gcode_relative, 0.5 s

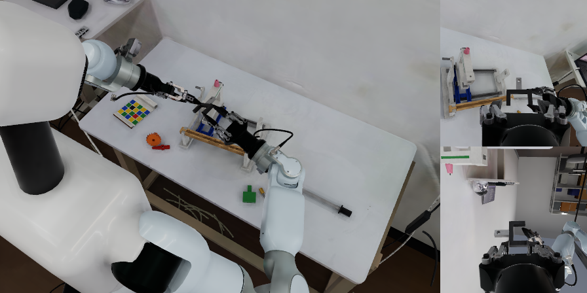R 462 -22 328, 14 97 21, -99 16 -6, 37. L 449 30 349, 47 -55 -69, -17 -82 54, 75. Camera -99 -422 1183, 46 30 -84, 52 -85 -2

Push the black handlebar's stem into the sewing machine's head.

T1 G91 G1 X0.0 Y0.0 Z0.0 A0.0 B0.0 C0.0 S0.0
T2 G91 G1 X10.1 Y-16.1 Z-18.0 A-0.2 B0.0 C0.6 S75.5
